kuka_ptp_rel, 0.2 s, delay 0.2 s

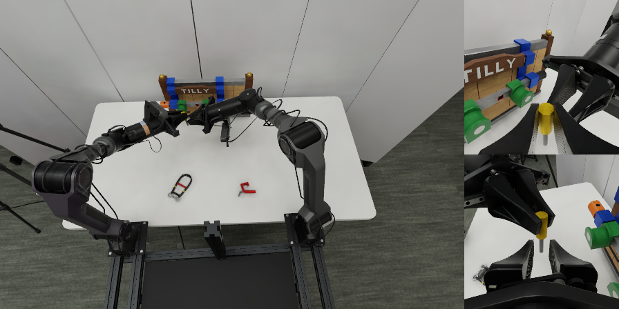R joints 26 117 -85 77 54 83, 366 68 215, 4 90 -43, 98 -12 -14, 19. L joints -8 94 -44 68 -51 -56, 369 101 240, 56 -80 -24, -76 -60 23, 14. Camera -171 -48 936, 47 -2 -88, -5 -100 0

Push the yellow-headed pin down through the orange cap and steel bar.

R: PTP_REL {A1 -2.44, A2 -5.96, A3 6.42, A4 -3.35, A5 -1.47, A6 -12.21}
R: GRIP(19.4)
L: PTP_REL {A1 5.24, A2 4.93, A3 -6.63, A4 3.59, A5 -1.17, A6 1.73}
L: GRIP(11.6)
